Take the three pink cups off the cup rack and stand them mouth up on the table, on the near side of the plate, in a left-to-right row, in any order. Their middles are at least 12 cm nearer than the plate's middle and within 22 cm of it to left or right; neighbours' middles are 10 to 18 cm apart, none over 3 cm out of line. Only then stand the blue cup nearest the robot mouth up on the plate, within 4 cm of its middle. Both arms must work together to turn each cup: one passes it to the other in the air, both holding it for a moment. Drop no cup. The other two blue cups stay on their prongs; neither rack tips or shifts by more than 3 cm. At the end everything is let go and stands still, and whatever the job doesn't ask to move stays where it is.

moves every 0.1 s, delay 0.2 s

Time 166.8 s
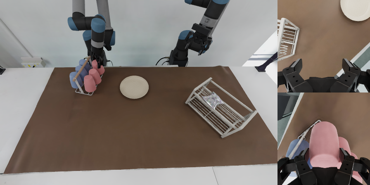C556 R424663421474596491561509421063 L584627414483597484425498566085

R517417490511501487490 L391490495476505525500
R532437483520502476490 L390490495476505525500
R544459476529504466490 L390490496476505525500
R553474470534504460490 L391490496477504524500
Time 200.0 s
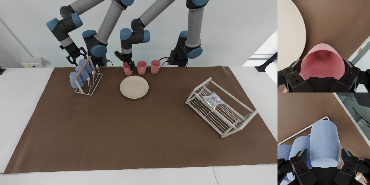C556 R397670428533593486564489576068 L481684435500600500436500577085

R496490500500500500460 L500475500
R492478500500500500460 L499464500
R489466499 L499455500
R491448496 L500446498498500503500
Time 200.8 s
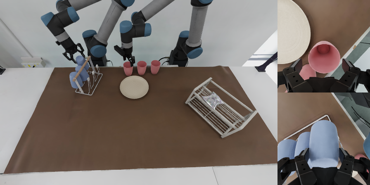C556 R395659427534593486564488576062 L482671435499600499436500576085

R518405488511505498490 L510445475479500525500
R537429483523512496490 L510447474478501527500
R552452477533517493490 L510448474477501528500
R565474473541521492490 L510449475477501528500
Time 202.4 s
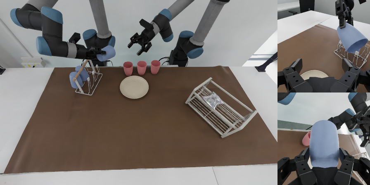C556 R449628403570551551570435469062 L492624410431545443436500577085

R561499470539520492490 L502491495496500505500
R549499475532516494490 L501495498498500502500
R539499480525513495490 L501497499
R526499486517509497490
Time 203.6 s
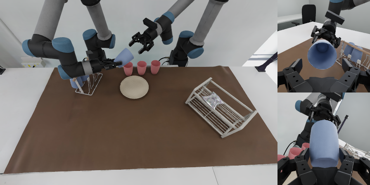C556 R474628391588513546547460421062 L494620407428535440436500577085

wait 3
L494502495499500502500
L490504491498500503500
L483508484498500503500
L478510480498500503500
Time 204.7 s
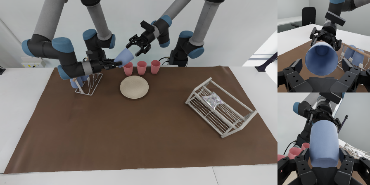C556 R474628391588513546547460421062 L488621403427532439436500577085

L484509485
L487507489
L492505493
L495504495
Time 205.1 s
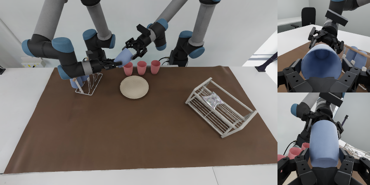C556 R474628391588513546547460421062 L483623399427531439436499577085

L497503497500500500460
L499502498500500500460
L499502499500500500460
L500502499
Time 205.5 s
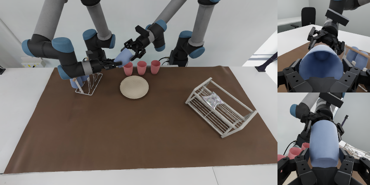C556 R474628391588513546547460421062 L482624397427531439436499577085

L499502499500500499460
L499502500500500499460
L499502500500500499460
hold
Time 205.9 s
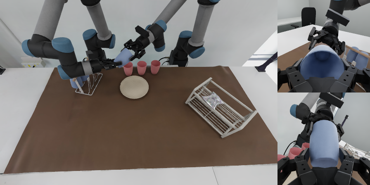C556 R474628391588513546547460421062 L482624397427531439436499577075

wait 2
R501499501500500500523
R501499501501500500523
R492498496501500500523
R483496492500500500523
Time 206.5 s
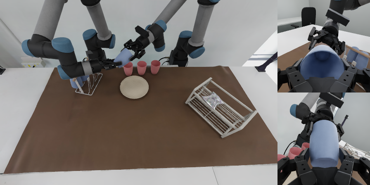C556 R474628391588513546547460421062 L482624397427531439436500577075

R467493485499500502522
R454491480498500504507
R441484482492500515500 L501503500503500497490
R431478486487500526500 L503506500505500493490
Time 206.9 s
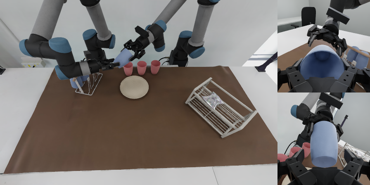C556 R470628390588514546547460421085 L481625397427532439436500577075

R428473492482500536500 L506512500511500487490
R427470496478500543500 L509516499515500482490
R433470498478500542500 L512522499521500475490
R439472499479501540500 L515526499526500470490
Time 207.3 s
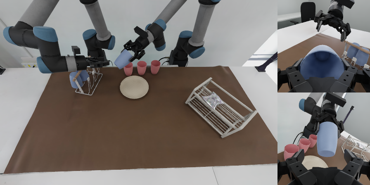C556 R455623386583533544555462425085 L482627397429539441436500577075

R450476499483501533500 L518531499530499465490
R460479499486501527500 L521533499533499461490
R473485499491501518500 L523534499535499459490
R483490499494501511500 L525535500536499457490
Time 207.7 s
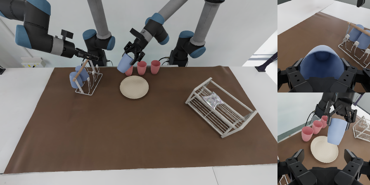C556 R441617386567565536566470431085 L484634397442566452436501577075

R490493499496501506500 L525542500536499457490
R494496499498500503500 L525549500536499457490
R497497499 L521560500530499464490
R498497499 L517569500524499472490
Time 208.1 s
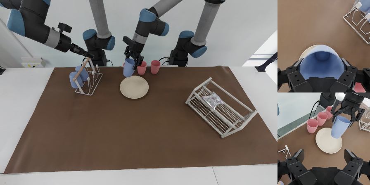C556 R436615386560574532569473433085 L488643396467590472436501577075

R499498499 L512569500516499482490
L508566500510499489490
L504554500505499495490
L503544499503500498490
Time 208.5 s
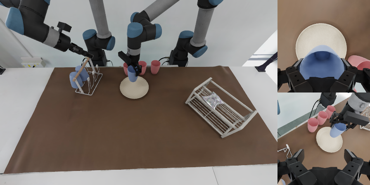C556 R435614386559575531569474433085 L493660397496600496436500577075

L502529499
L501518499
L501510499
L501505499
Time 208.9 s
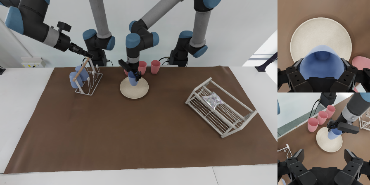C556 R435614386558575531569474433085 L494671397500600500436500577075

L501503499
L501502499
hold
hold
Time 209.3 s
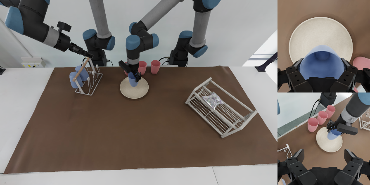C556 R435614386558575531569474433085 L494672397499600500436500577075

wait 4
L500505500
L501511500
L501519499499500499490
L501525498
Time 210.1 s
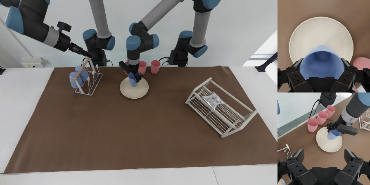C556 R435614386559575531569474433085 L494673396499600500436499577075

L501526498
L501525498
L501520499
L500516499
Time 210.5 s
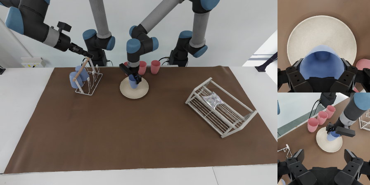C556 R435614386559575531569474433085 L494678396500600500436500577075

L500511499
L500507499
L500503500499500500514
L500501500500500500510
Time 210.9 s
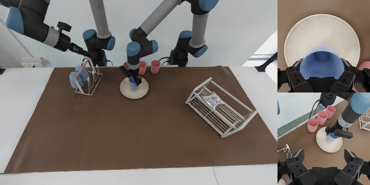C556 R435614386559575531569474433085 L494682396500600500436500577075

L500500500500500500510
L500500500500500500510
L500494500500500500510
L500488500
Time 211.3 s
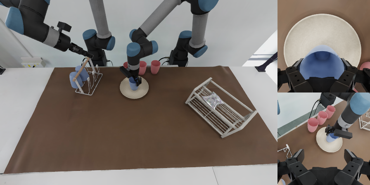C556 R435614386559575531569474433085 L494683396500600499436501577080

L500476500
L500465500
L501450501
L502439502
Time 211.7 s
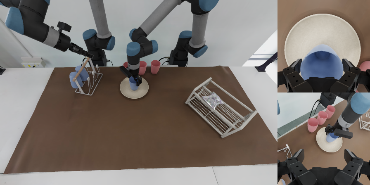C556 R435614386559575531569474433085 L495682396500600499436501577085

L511433509
L520431516
L527437522
L531445525
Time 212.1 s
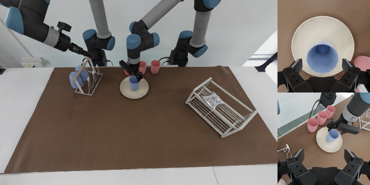C556 R435614386559575531569474433085 L496669396500600500436501577085

L528456524
L525465523
L517476517
L510484512
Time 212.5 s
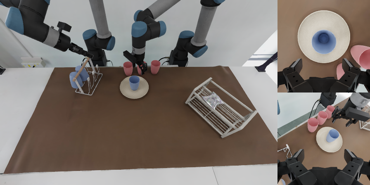C556 R435614386559575531569474433085 L503656401500600499436501576085

L505490508
L501494506
L499496505
L499497504
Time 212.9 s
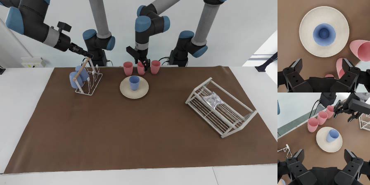C556 R435614386559575531569474433085 L506652404500600499435501576085

L498497504
L499498503
L499499502
hold
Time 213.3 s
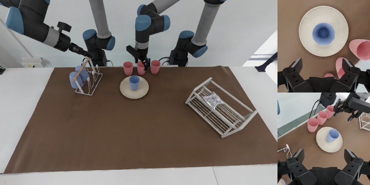C556 R435614386559575531569474433085 L506651405500600499436501577085

hold
hold
hold
hold
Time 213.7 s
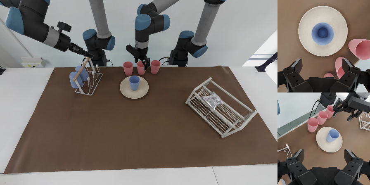C556 R435614386559575531569474433085 L506651405500600499436501577085

hold
hold
hold
hold
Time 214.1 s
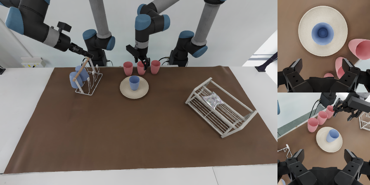C556 R435614386559575531569474433085 L506651405500600499436501577085

hold
hold
hold
hold
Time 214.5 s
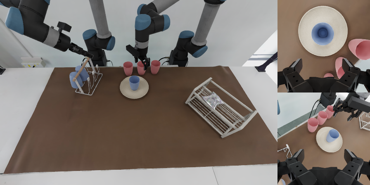C556 R435614386559575531569474433085 L506651405500600499436501577085

hold
hold
hold
hold
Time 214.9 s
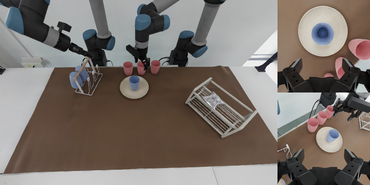C556 R435614386559575531569474433085 L506651405500600499436501577085

done
